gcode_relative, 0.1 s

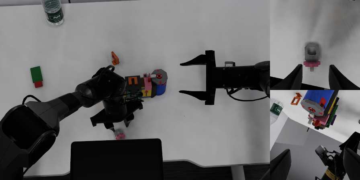R 327 -148 160, 27 85 -46, -90 5 -44, 68. L 236 41 62, -11 -6 -99, 32 -95 2, 33. Camera -193 17 1144, 45 -2 -89, -5 -100 0

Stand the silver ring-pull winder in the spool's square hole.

T1 G91 G1 X0.0 Y0.0 Z0.0 A0.0 B0.0 C0.0 S69.5
T2 G91 G1 X0.6 Y0.6 Z0.0 A0.0 B0.0 C0.0 S33.6
